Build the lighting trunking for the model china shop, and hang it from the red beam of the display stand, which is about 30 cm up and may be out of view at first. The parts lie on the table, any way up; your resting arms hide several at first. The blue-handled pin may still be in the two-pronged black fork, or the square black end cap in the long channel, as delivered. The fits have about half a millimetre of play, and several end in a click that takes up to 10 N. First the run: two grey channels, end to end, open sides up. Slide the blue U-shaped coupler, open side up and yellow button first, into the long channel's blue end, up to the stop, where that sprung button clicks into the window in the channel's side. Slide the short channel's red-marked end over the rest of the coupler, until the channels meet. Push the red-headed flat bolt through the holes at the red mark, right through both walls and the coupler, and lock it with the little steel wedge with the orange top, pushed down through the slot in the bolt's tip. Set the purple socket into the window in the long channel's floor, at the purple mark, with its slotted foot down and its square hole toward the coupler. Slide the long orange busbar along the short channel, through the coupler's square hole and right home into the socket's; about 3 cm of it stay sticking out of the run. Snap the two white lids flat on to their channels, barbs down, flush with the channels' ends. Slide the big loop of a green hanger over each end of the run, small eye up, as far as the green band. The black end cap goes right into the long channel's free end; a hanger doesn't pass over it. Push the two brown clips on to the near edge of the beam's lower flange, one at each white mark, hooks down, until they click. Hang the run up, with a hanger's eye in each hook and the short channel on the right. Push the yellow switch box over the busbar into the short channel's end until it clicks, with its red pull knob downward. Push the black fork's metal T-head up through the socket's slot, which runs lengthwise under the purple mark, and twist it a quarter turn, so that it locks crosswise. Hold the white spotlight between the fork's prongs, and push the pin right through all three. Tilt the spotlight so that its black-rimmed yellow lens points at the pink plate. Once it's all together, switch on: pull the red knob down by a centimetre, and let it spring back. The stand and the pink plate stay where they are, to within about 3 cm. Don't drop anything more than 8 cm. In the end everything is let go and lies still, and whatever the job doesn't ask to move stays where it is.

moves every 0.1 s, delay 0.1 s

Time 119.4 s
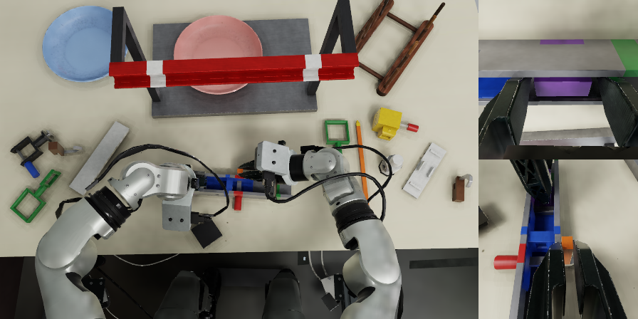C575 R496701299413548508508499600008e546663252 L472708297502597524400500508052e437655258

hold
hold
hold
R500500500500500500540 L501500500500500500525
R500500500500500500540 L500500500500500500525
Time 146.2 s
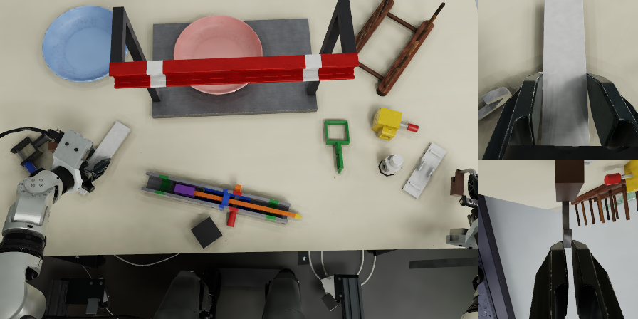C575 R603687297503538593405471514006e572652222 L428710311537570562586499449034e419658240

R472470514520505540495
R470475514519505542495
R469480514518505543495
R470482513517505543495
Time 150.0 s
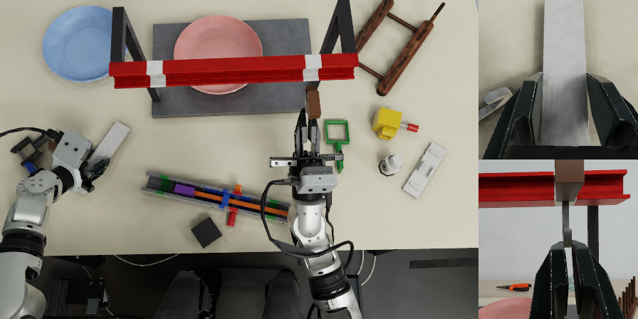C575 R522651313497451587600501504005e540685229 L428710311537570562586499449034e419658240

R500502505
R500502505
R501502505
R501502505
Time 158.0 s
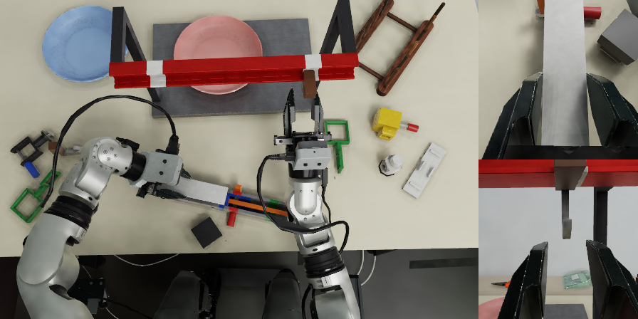C575 R522653322497454589600500503030e538682236 L474700291570570484478499402034e430657252

L497508500
L497509500
L497509500
L497508499
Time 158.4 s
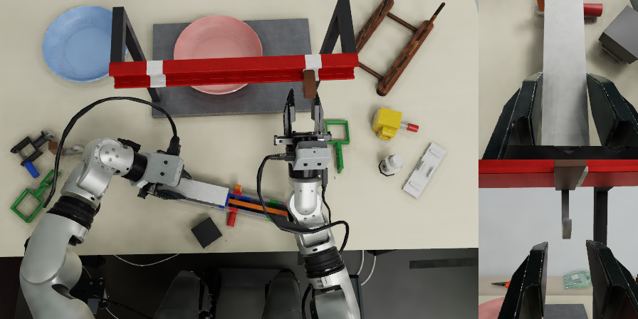C575 R522653322497454589600500503030e538682236 L474701291570569484478500403034e431658253

L497507499
L497507499
L497509498499500502490e500497501
L496511497498499503490e500497501
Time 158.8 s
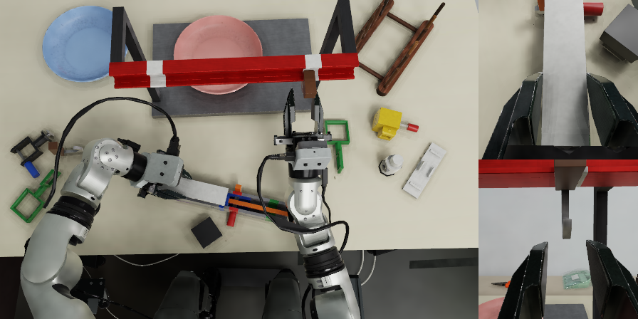C575 R522653322497454589600500503030e538682236 L474701291570570484476501403034e431658253

L496513495497499503490
L494514495497498503490
L493513495497499504490
L493513495497499503490
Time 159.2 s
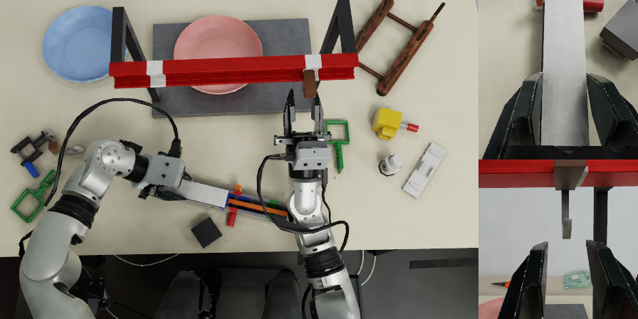C575 R522653322497454589600500503030e538682236 L474703290569570484477500403034e431657253

L492514494496499504490
L492515493496499504490
L492516493495499505490
L491518492495499505490
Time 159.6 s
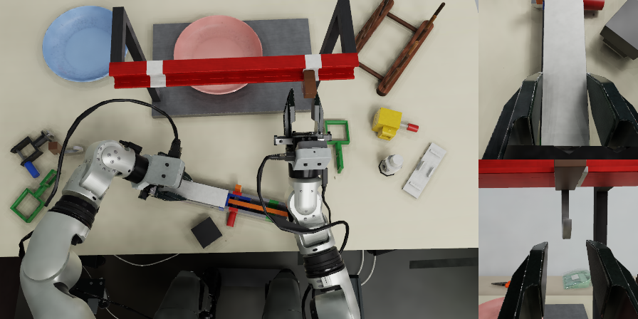C575 R522653322497454589600500503030e538682236 L474703290569570483477499403034e431657253

L491519491494499505490
L500500500500500500490
hold
L499502499
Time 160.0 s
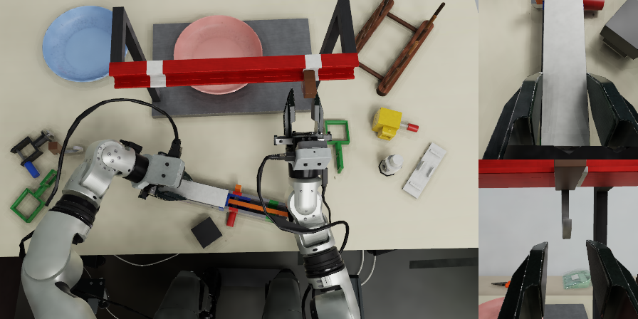C575 R522653322497454589600500503030e538682236 L474703291569570483477499403034e432657253

L498503499
L497504499
L496503499
L494502499
L494502500
L494503500
L496502500
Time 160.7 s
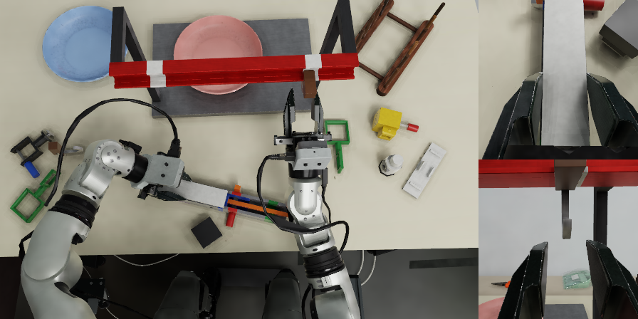C575 R522653322497454589600500503030e538682236 L473703290569570483477499403034e431657253

L497502499
L497502499
L497503500
L497503500
L498502500
L499502499
L499502499
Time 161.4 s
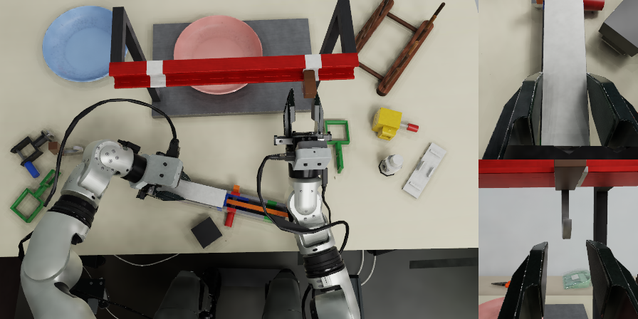C575 R522653322497454589600500503030e538682236 L473703290569570483477499403034e431657253

L498502500
L498502499
L499502499
L498502500
L496502500
L496504499
L496506497499499501490
L496508496498499502490
L496510495497499503490
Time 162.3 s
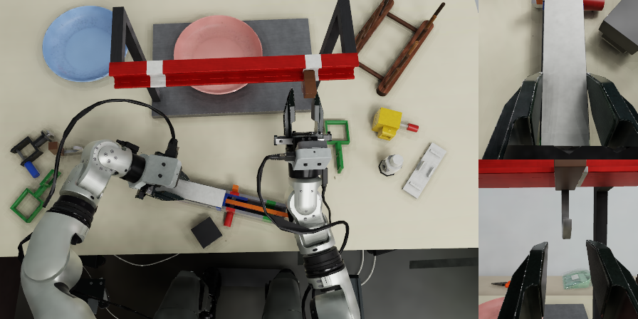C575 R522653322497454589600500503030e538682236 L472703291570570483477500403034e431658253

L495512494496500503490
L494513493496500504490
L494514492496499504490
L493516491495499505490
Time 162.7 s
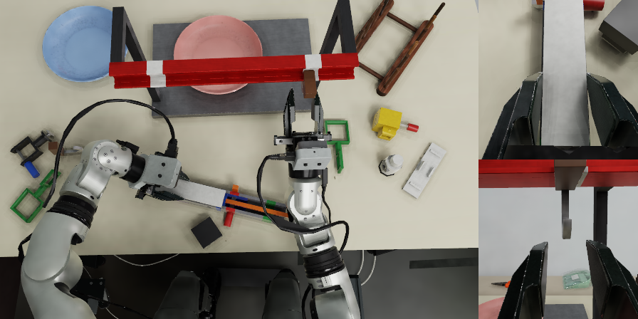C575 R522653322497454589600500503030e538682236 L472703291570570483477500403034e431658253

L492518490495499505490
L492520490494499506490
L491521489493499506490
L490523488493499507490
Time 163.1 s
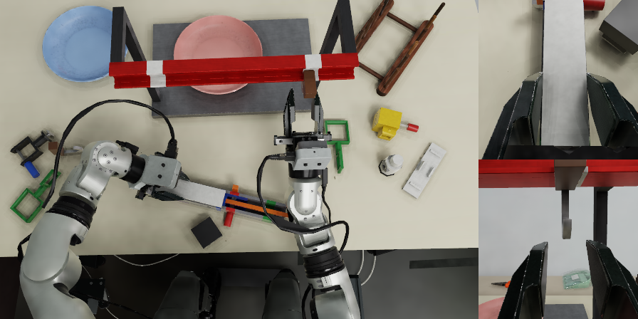C575 R522653322497454589600500503030e538682236 L472703291570570484477500403034e431658253

L500500500500500500490
L500500500
L499502499
L499503498
L499503498499500501526
L499504498499500501526
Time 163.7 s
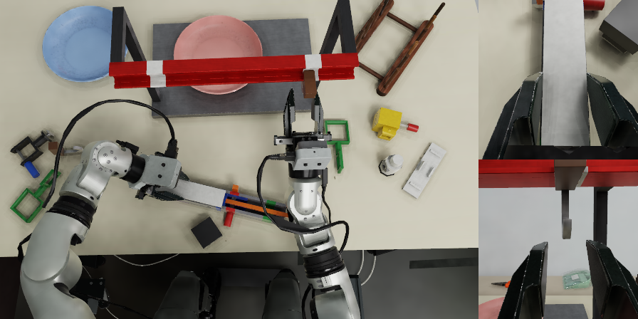C575 R522653322497454589600500503030e538682236 L472704291569570484477500403036e431658253

L499503498499500501522
L502498501500500499505
L504495503
L504495502
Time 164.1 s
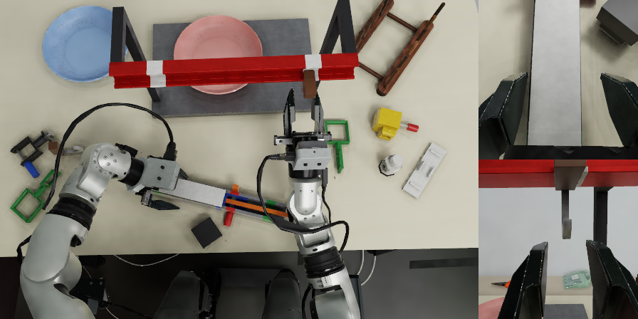C575 R522653322497454589600500503030e538682236 L471706290568572483478497402058e431658253

L503495502
L502493501
L501491501
L499489501
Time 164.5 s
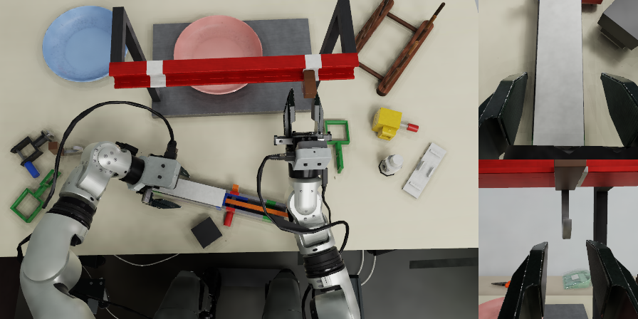C575 R522653322497454589600500503030e538682236 L471704290568571483478498403058e431657253

L496488502
L496492501
L498496500
hold
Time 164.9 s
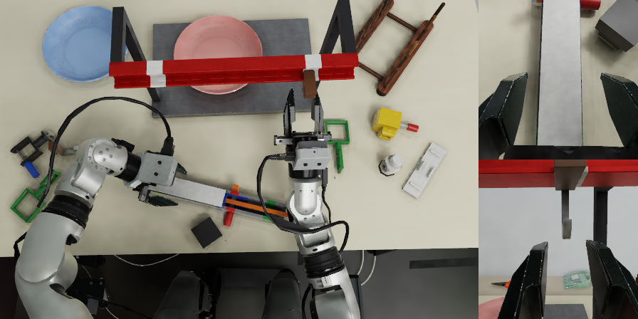C575 R522653322497454589600500503030e538682236 L471701291569571483478498402058e430656253

hold
hold
L499498501501500499460
L500498501501501499460
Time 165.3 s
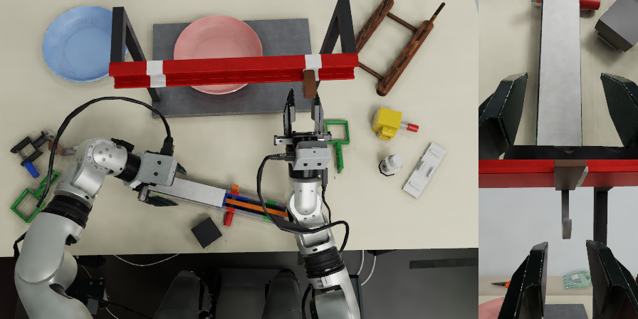C575 R522653322497454589600500503030e538682236 L471701291569571483478498402046e430656253

L500501501501501499464
L500504501500500500483
L500506500500500500494
L500507499
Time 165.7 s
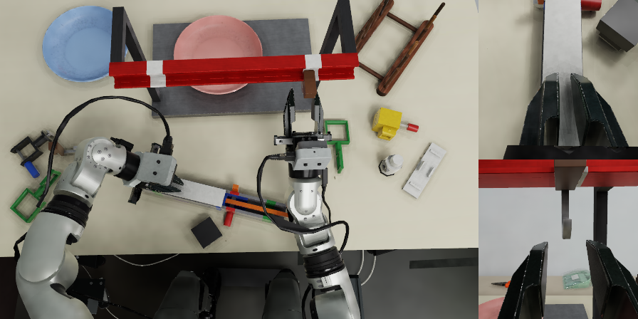C575 R522653322497454589600500503030e538682236 L471701291569570484478499403009e430656253

L498509498
L497510496498500502500
L496511495498500503500
L495513494497500504500
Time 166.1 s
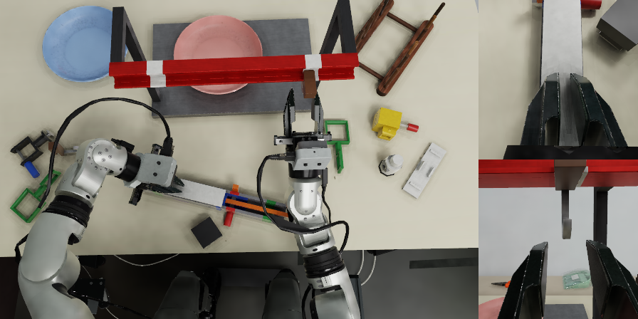C575 R522653322497454589600500503030e538682236 L471702291570570483477500403009e431657253

L494515493496500504500
L493518492495499505500
L493520490494500506500
L492522489494500506500
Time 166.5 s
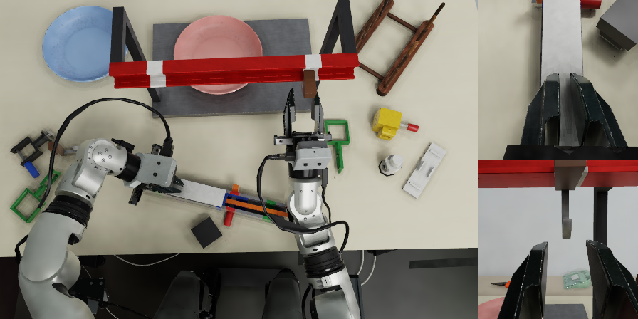C575 R522653322497454589600500503030e538682236 L471702291570570483477500403009e431657253

L491523488494499507500
L490525487493499507500e500502500
L491525487493499507500e501501500
L500500500500500500500
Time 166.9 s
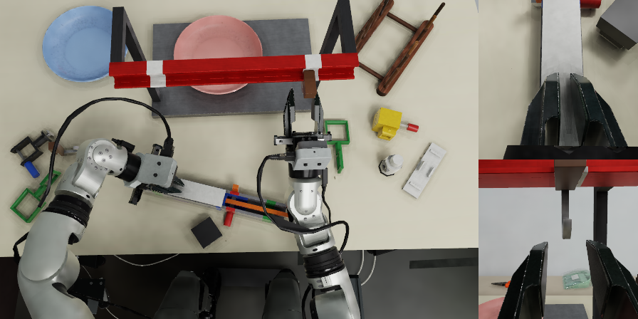C575 R522653322497454589600500503030e538682236 L471702291569570483476501403009e431656253

hold
L499502499
L498504499
L498504499
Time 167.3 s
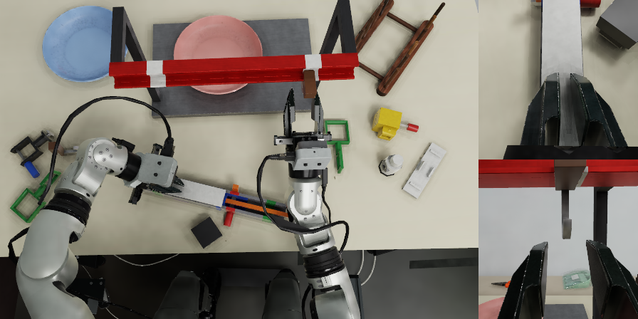C575 R522653322497454589600500503030e538682236 L471702291569570483476500403009e431655254

L497506498
L496508497498499502500
L495507497498499502500
L493508497498499503500
L493508497498499503500
L492507498498499503500
L492507498498499503500
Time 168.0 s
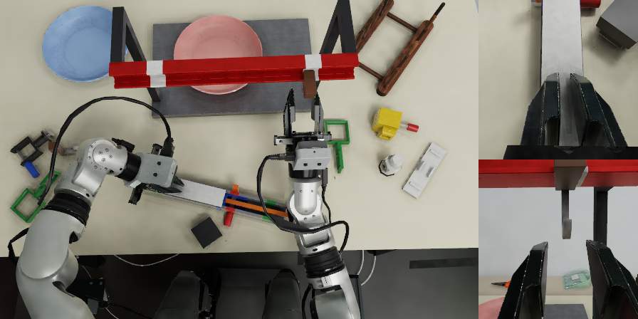C575 R522653322497454589600500503030e538682236 L471702291569570483476501403009e431655254

L493507498498499503500
L495507497498499502500
L495507497498499502500
L495507497498499502500
L495507497498499502500
L495507497498499502500
L496507497498499502500
R500500494500500500524 L496500497498499502540
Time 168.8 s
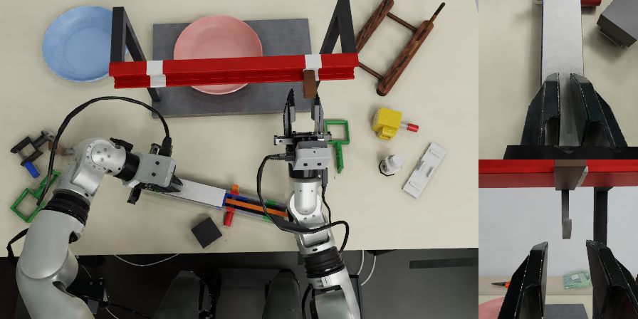C575 R522653322497454589600500503030e538683236 L470702291569570484476501403009e431655253

R500501489501500500524 L496493498498499502540
R501501485501500501514 L507489502500497500535
R501501485 L520484510504494497515
R508505484498502501500 L529482526509483493505
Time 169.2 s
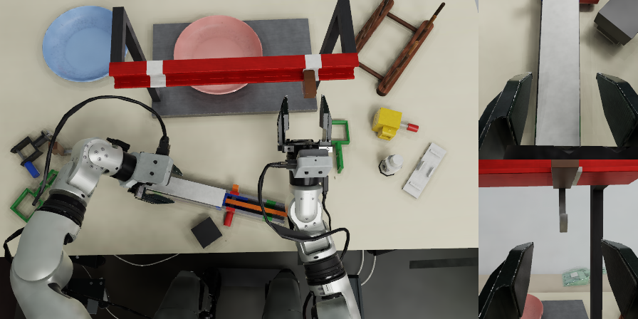C575 R523654318498454589600501503053e539684232 L471700292569571486481500402055e429654253

R515512485494504502500 L532480538512474490500
R527521482488507504500 L514478543513466489500
R538529480483510506500 L495476544513462490500
R546534478479513507500 L472478539511459491500
